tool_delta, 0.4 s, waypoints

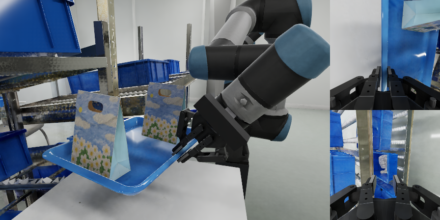R 532 13 1651, -66 72 20, 69 69 -21, 32. L 37 202 390, -57 74 34, -64 -67 39, 11. Camera 346, 0 26 96, 100 0 0

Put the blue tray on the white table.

R500500500500500500499 L580446533500519479489
